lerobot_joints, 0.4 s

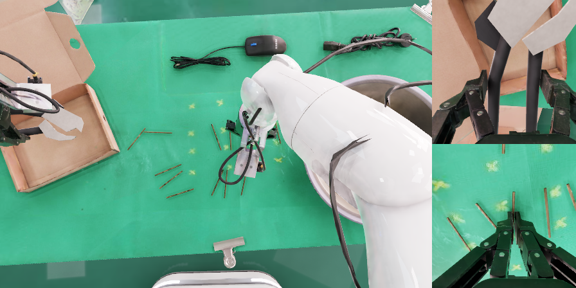R joints -76 91 71 36 -88 -62 -39, 419 -102 13, 0 0 -100, 19 98 0, 3. L joints -120 51 90 -55 95 85 -22, 430 372 177, 2 4 -100, -99 -12 -2, 64. Camera 252 -20 953, 16 0 -99, -2 -100 0
{"right_j1.pos": -76.5, "right_j2.pos": 90.7, "right_j3.pos": 71.3, "right_j4.pos": 35.5, "right_j5.pos": -87.6, "right_j6.pos": -61.9, "right_j7.pos": -39.5, "right_grip.pos": 3, "left_j1.pos": -120.2, "left_j2.pos": 51.5, "left_j3.pos": 89.9, "left_j4.pos": -54.6, "left_j5.pos": 94.7, "left_j6.pos": 85.5, "left_j7.pos": -22.0, "left_grip.pos": 65}

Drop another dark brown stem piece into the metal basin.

{"right_j1.pos": -67.3, "right_j2.pos": 81.0, "right_j3.pos": 70.9, "right_j4.pos": 55.5, "right_j5.pos": -87.9, "right_j6.pos": -66.2, "right_j7.pos": -33.7, "right_grip.pos": 0, "left_j1.pos": -120.2, "left_j2.pos": 51.5, "left_j3.pos": 89.9, "left_j4.pos": -54.6, "left_j5.pos": 94.7, "left_j6.pos": 85.5, "left_j7.pos": -22.0, "left_grip.pos": 23}
